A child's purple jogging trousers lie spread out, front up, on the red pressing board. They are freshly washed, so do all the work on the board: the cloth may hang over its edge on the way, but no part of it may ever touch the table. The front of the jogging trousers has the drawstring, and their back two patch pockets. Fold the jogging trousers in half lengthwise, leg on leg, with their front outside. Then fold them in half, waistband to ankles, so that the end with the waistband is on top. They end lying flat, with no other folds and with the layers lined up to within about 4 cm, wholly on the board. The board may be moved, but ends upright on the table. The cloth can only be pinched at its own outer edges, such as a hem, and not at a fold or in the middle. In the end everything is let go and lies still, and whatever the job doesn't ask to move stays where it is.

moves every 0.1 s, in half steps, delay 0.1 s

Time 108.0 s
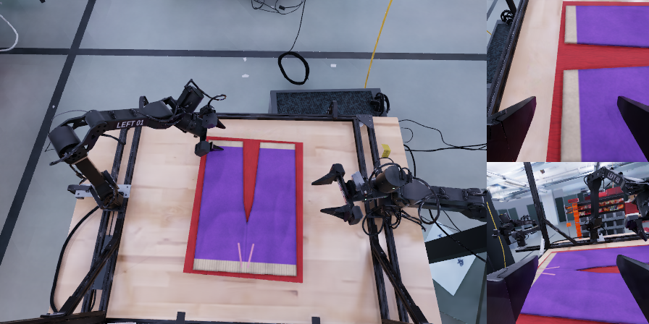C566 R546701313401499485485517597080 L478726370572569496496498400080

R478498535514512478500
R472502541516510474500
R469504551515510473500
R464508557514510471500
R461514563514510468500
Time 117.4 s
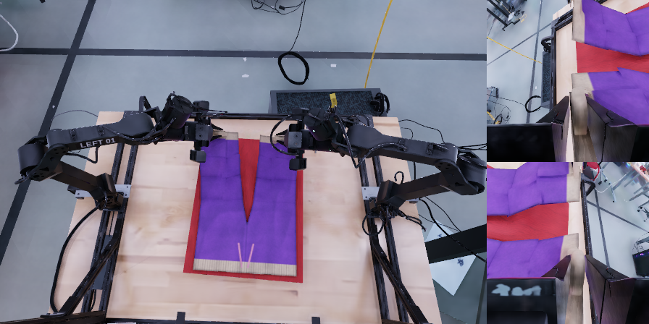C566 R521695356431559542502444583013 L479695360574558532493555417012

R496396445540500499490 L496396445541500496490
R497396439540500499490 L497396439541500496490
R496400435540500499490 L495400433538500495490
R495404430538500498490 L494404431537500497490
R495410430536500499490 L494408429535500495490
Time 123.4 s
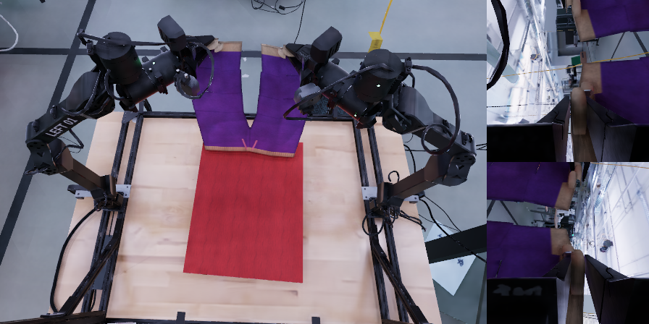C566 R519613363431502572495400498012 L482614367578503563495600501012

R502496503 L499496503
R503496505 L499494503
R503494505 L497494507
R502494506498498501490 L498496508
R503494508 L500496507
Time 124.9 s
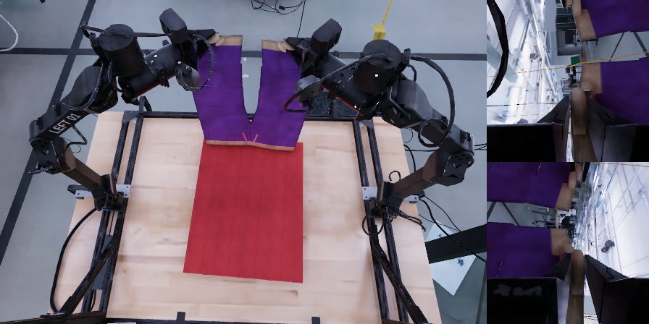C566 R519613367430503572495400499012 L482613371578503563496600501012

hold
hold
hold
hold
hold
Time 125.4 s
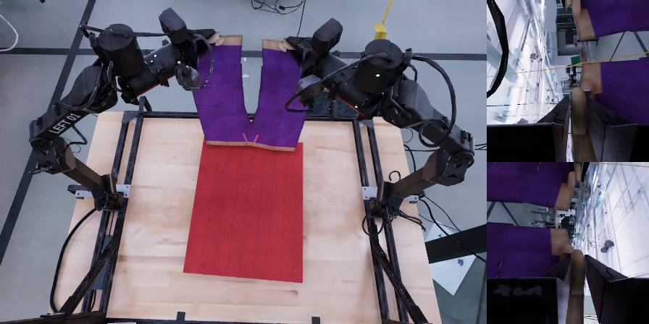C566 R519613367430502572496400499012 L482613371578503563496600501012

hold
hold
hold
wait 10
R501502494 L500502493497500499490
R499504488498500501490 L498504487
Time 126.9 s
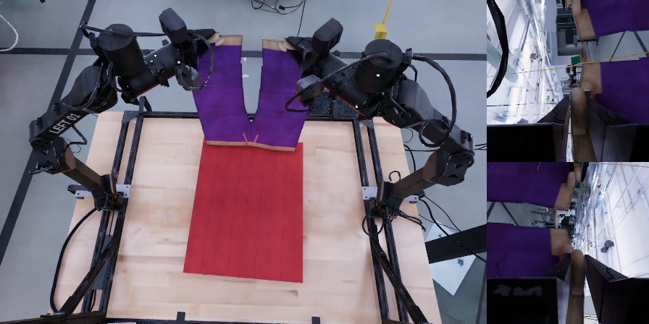C566 R519613366430502571496400499012 L482613371578503563496600500012

R499504484497500502490 L499506484
R500502486 L497506485498500501490
R499504484497502499490 L499504484496500501490
R500506483497500499490 L499504484
R502504482496500501490 L497504482
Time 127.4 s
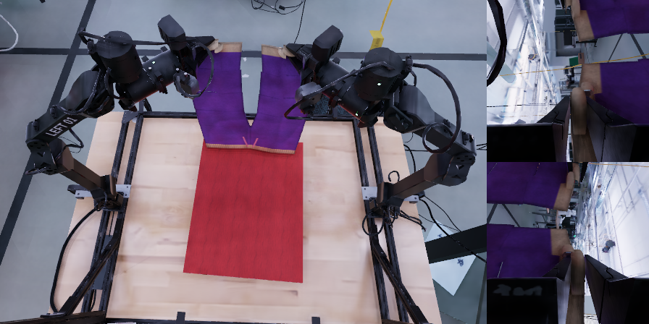C566 R519614362430504572496400501012 L481614366578505562496600498012

R500506483 L500506483497500499490
R500504483496500501490 L499506481
R499506484 L497506482496500501490
R500504483497500502490 L497506482
R501506480497502502490 L496504481496500501490
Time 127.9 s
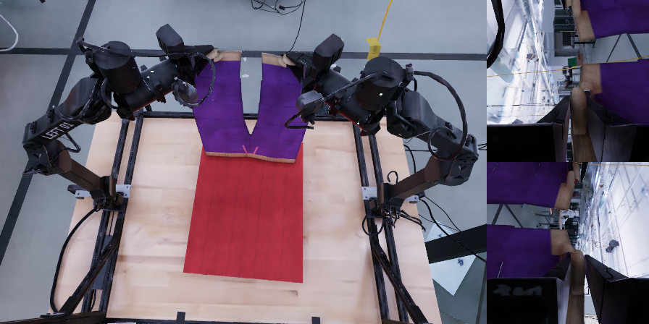C566 R519615357430505571497400504012 L481616361578506562496600495012

R501506480 L499506481
R499506481497500499490 L498504480
R499506481496500498490 L498504480497500499490
R499504481496500501490 L498504480
R499506481 L497506482496500501490
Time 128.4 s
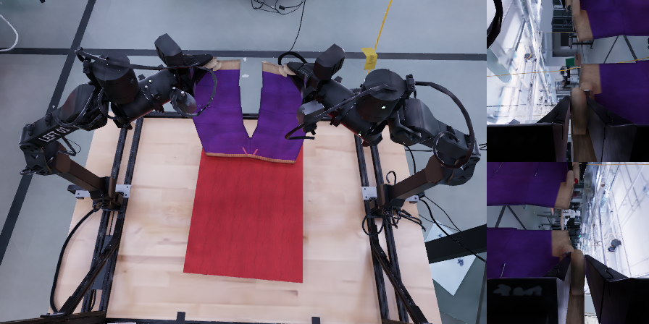C566 R519616352430507571497400507012 L481617356578507562496600493012

R499506481496500501490 L497508482
R499508481493500500490 L499508481493500500490
R499510481493500500490 L499512481493500500490
R497520485493502500490 L497518485490500500490
R496528488488500501490 L499526488488500501490
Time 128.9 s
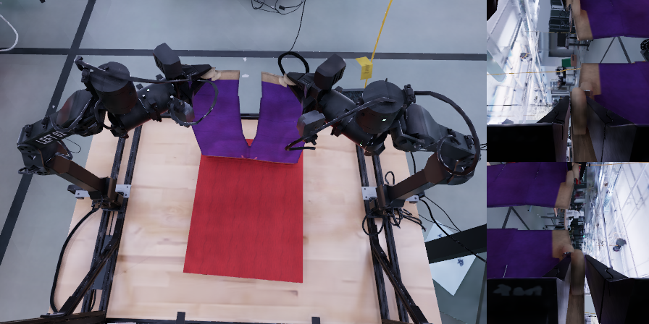C566 R518619347430511571498401513012 L480620351578512561496599487012

R498530490486500500490 L499530488487500502490
R500528490487500499490 L499530488487498502490
R502520492491500501490 L499522491491498501490
R498524494488500501490 L499522496488500501490
R499528496486500500490 L499526496486500500490
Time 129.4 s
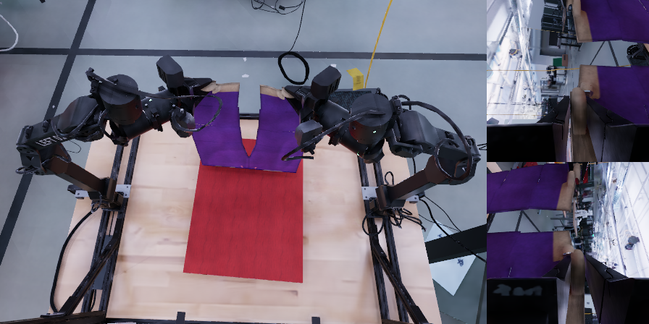C566 R518625345430517570499403522012 L480626349578518561495597478012

R499530496484500501490 L499530498484500501490
R498532497484500501490 L501532497484500501490
R501528497484500501490 L499528496484500501490
R501528494486500500490 L498528494484500501490
R499528491486500500490 L499528491486500500490
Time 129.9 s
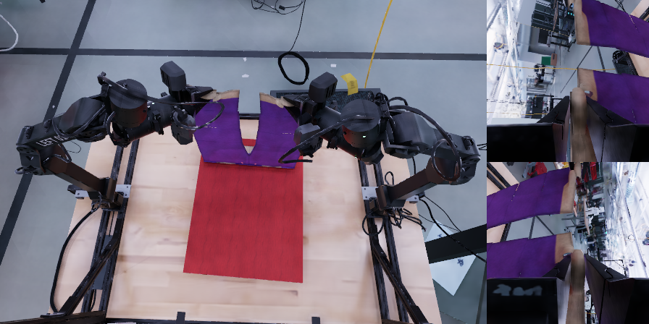C566 R519632344430526567499407536012 L479633348577527558494593464012

R499528488486500500490 L500528490487500502490
R498530487486500500490 L499528488487500502490
R498532490486500500490 L499528488486500500490
R499524491488500501490 L499524491488500501490
R499518484491500501490 L499518484488500501490
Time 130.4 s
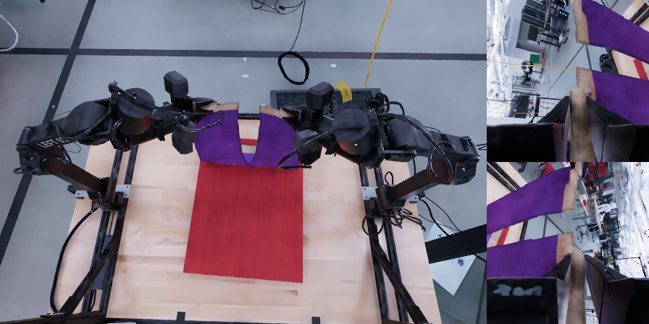C566 R518639341430533563500412547012 L479640346577534554494588453012

R498516477491500501490 L498514477490500502490
R498514472488500501490 L498514472490500500490
R496512473488500501490 L499516474491498501490
R496514473490500500490 L499516474490500502490
R496516473490500500490 L497512475488500501490
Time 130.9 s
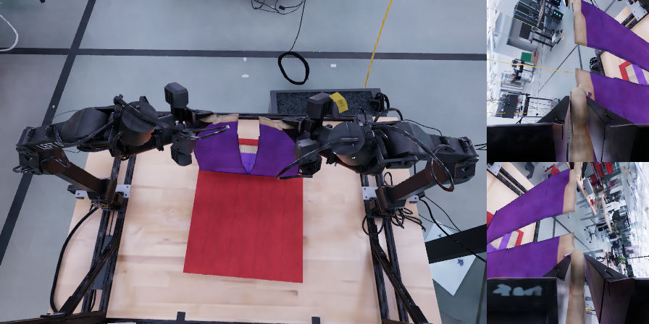C566 R518642335430538560501416554012 L479643339577539551493584446012

R499514474490502500490 L499514474490500500490
R500510478493502500490 L500510478493500500490
R498512480493500500490 L500512478494500502490
R497514478493500500490 L498512477494500502490
R496514473493500500490 L498514472491498501490
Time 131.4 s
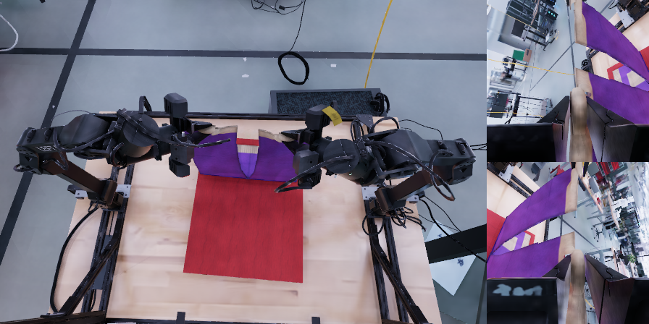C566 R518645329430542558502420560012 L478646333577543548493580440012

R498514472493500500490 L498514472491498501490
R498514472493500500490 L499514474493500500490
R498512472493500500490 L497514475493500500490
R496514473493500500490 L497514475493500500490
R497512478493500500490 L497512475493500500490
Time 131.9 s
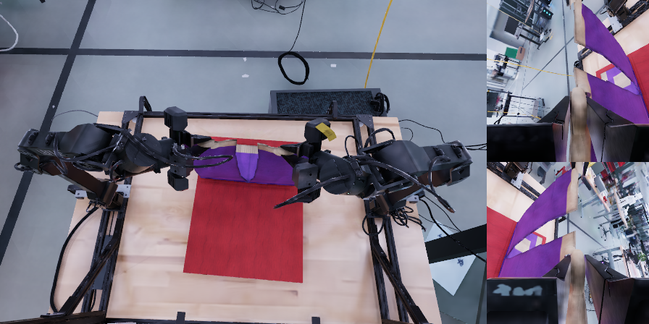C566 R518649322430546555502424566012 L477649326576546545493575435012

R497516478494500502490 L500516478493500500490
R498520480496502501490 L500522478494500502490
R498524480494500499490 L500524478494498502490
R498522480494500499490 L500522478496500501490
R497524478496500501490 L499522481494500499490
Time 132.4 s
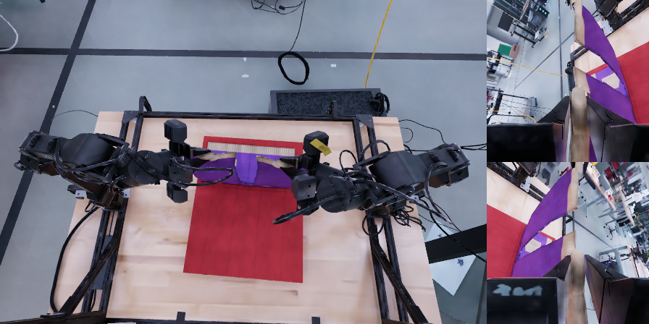C566 R517654317430549553502428569012 L477654320576549543493572431012

R497522478494500502490 L499522481
R498522480 L498522480496500501490
R499520481496500501490 L498522480494500502490
R498522480494500499490 L498522480494500502490
R498522480 L499522481
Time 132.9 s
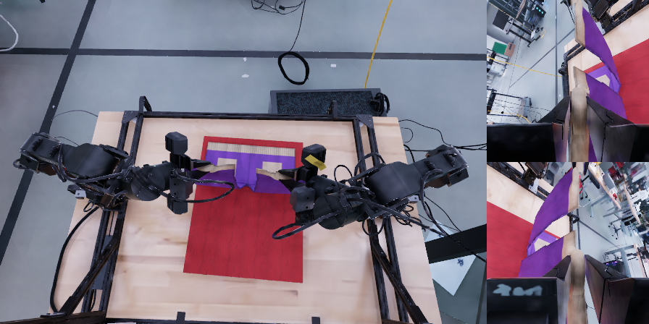C566 R517659311430550550503431572012 L477660315576551541493569428012

R498524480496500501490 L500524478496500501490
R498524480 L501522480
R496524481496500501490 L498522480494500499490
R499522481 L498522480
R499522481496502501490 L499524481496500501490
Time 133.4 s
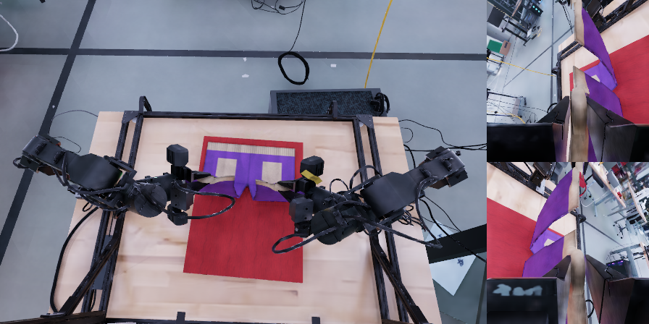C566 R517665306430552549503434575012 L476665310576553539493566425012

R498524480 L499522481
R498522480496500501490 L499520481496498501490
R496524481 L499524481
R496524481497500499490 L498524480497500499490
R498524480 L499524481497500499490
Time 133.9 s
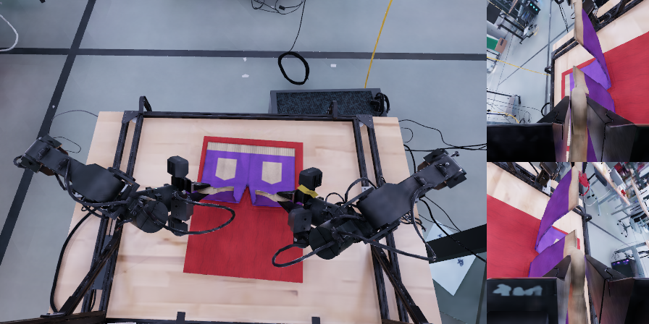C566 R517670301430553547503436577012 L476671305575554538493564423012

R499524481497500499490 L499524481
R498524480 L499522481496500501490
R496524481497500499490 L499524481
R496524481 L499524481
R497522482497500499490 L499524481
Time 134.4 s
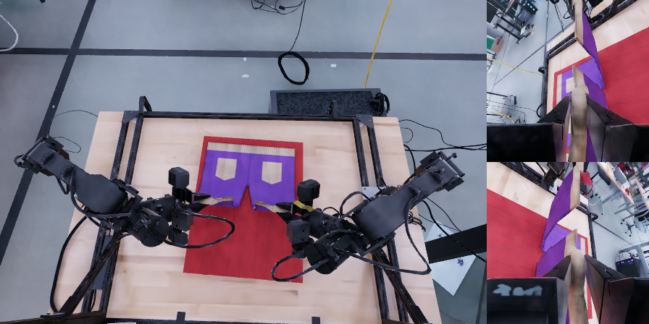C566 R516676296430554546503438578012 L476677301575555536493562422012

R499524481 L499522481498500501490
R499524481 L499522481
R498524480 L499524481
R498524480 L499522481
R498524480 L498522480
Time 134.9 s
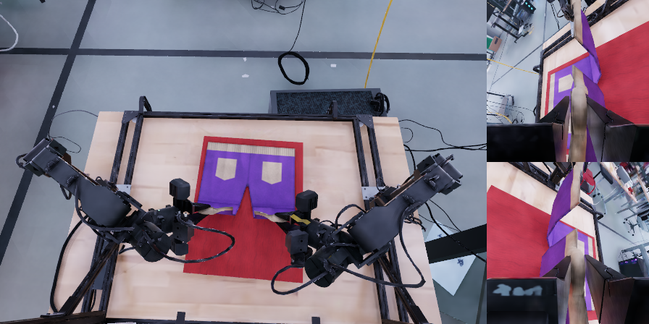C566 R516682292430555545503439579012 L475682296575555536492561421012

R496524481 L500522478
R497522482 L499522481
R499522481 L500522483
R499522481 L499524481
R498522480 L499524481
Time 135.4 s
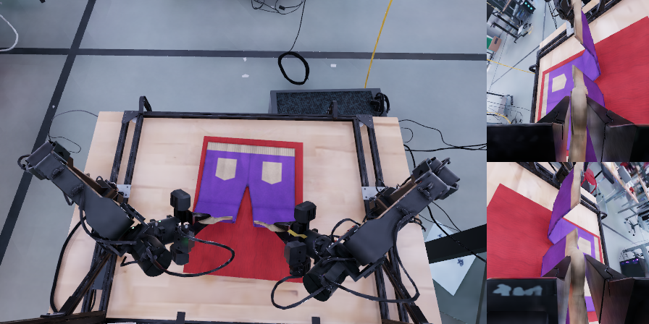C566 R516687287430555545503439579012 L475688291575555536492561421012

R498524480 L498524480
R498524480 L498524480
R499524481 L498522480
R499524481 L499522481
R497522482 L499522481
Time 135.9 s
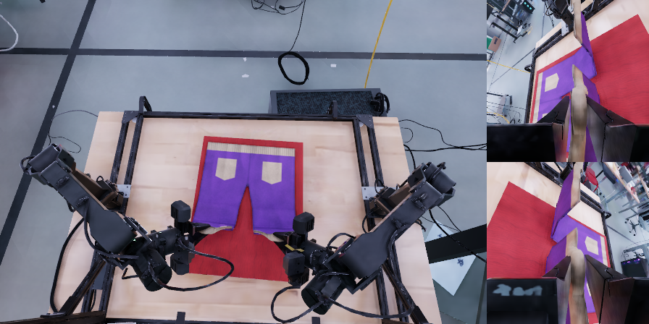C566 R516693282430555545503439579012 L474693286575555536492561421012

R497524482 L500524483
R499524481 L497524482
R498524480 L497524482
R498524480 L499524481
R499524481 L499524481
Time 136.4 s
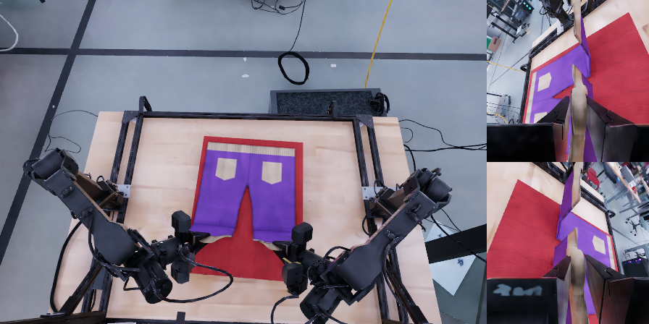C566 R516699277430555545503438579012 L474699281575555536492562422012

R499524484 L499524481
R497524482 L499524481
R497524482 L499524484
R497524482503500501490 L499524484502498499490
R499524484 L499524484503498498490
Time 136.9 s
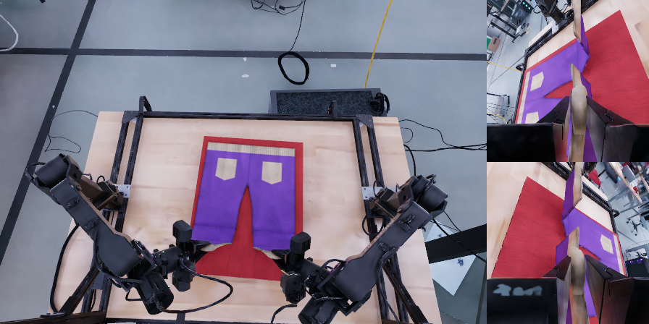C566 R515705273430554546503438578012 L474705277575555536493562422012

R499526484504500499490 L499524484
R497524482 L500524483504500499490
R497524482503500501490 L500526483
R499524481503500501490 L499526484504500499490
R499526484506500501490 L499524484
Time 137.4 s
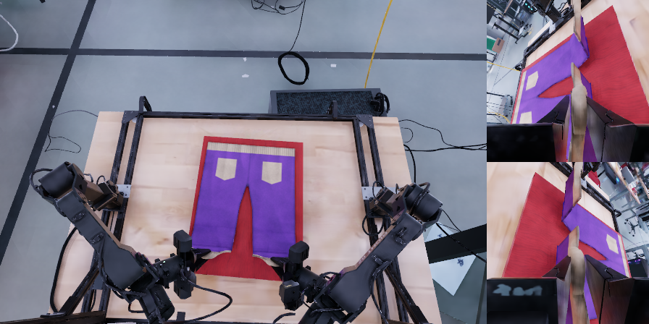C566 R515711269430553547503436577012 L473711273576553538493564424012

R499524484 L499524484504500499490
R500524486504500499490 L500524486506500501490
R498522487504500499490 L500520486
R499520488504500499490 L499520488504500499490
R498518490504502499490 L500518490
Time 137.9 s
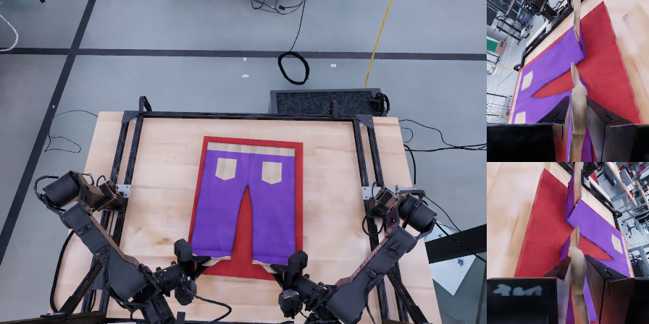C566 R515716265430551549503433574012 L473717269576552540493567426012

R499516491504502499490 L499516491504500499490
R499514491 L499514491
R500512493503500501490 L500514493504500499490
R498512494 L501512494
R500512493504498499490 L500510493
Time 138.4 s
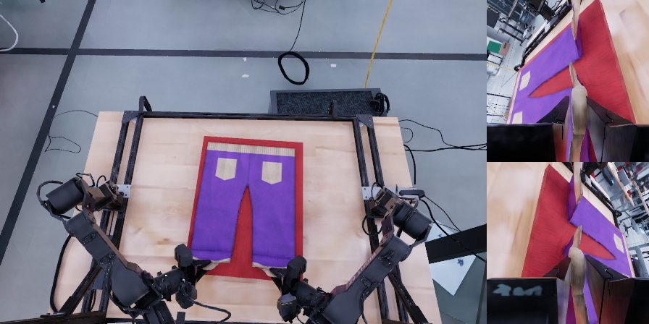C566 R515720263430550551503431572012 L473720267576550541493569428012

R498510494 L499508496503500501490
R499508496503500501490 L499508496
R499506496 L499508496
R501508497503500501490 L501508497
R499506496 L501506497503500501490
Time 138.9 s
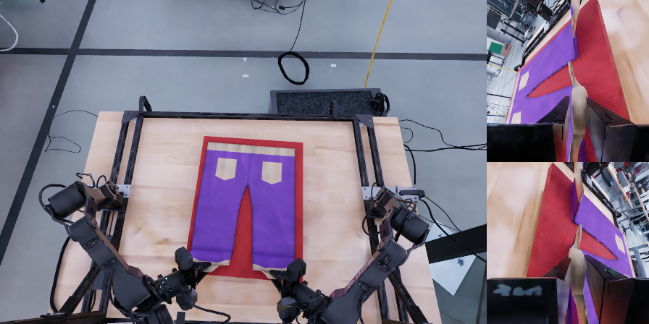C566 R515722262430549551503430571012 L473722266576550542493570429012

R499510496504500499490 L499508496
R499508496 L499508496504500499490
R501508497 L501508497
R499508498503500501490 L501506497
R499508496 L501506497503500501490
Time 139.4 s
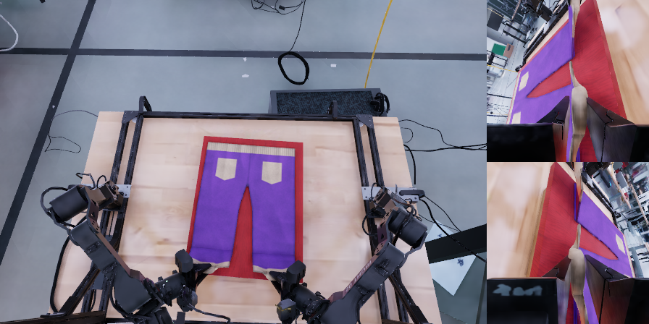C566 R515724261430548553503428570012 L473724265576549543493572431012

R499508496503500501490 L501508497
R499508496 L499508496503500498490
R501506497504500499490 L499506496
hold
hold
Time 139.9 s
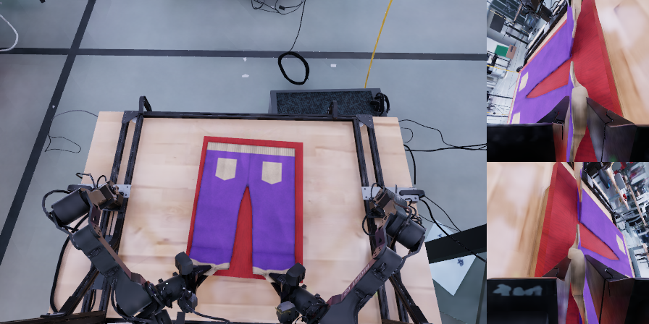C566 R515725261430547554503426568012 L473725264577547544494573432012

hold
hold
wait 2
R500498500500500500518 L500498500501500502519
R500494500500500500518 L500492500501500502519
R501472494501486497540 L491472504491488501540
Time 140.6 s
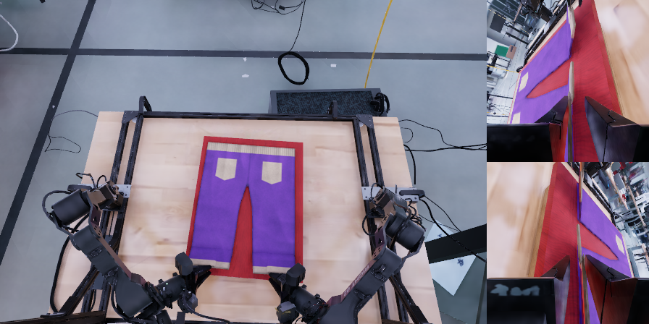C566 R515725261430547554503426568026 L473725264576547544493574433028

R504450488501472494536 L481452508483476500535
R490432492502464492540 L481434528479468498540
R475426503502464492524 L487426548480470499524
R458422512500468493512 L497422566481474501511
R449422518500470493500 L501424575483476500500
